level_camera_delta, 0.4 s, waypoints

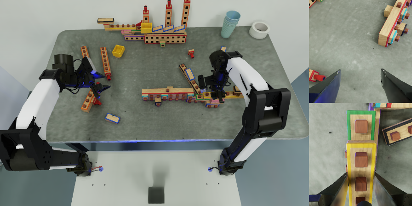R 268 733 440, 5 100 -1, -2 1 100, 31. L -223 644 458, 59 69 43, 49 12 -86, 53. Camera 823, -1 88 48, 100 1 0

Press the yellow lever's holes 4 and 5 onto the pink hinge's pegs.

R505498500500501500469 L500500500500500500501
